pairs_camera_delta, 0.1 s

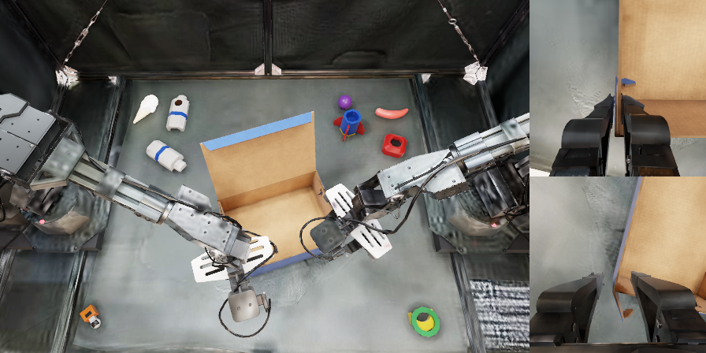R 151 129 747, -24 53 82, -53 -77 34, 29. L -58 190 763, 2 44 90, 95 -30 12, 5. Camera 828, -2 -43 -90

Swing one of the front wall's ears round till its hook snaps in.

R: position x=+5 y=-5 z=+1 rotation rx=+3.4 ry=-2.4 rz=-9.5 grip=+6 | L: position x=-1 y=+0 z=+2 rotation rx=+0.2 ry=-0.4 rz=+0.1 grip=-5
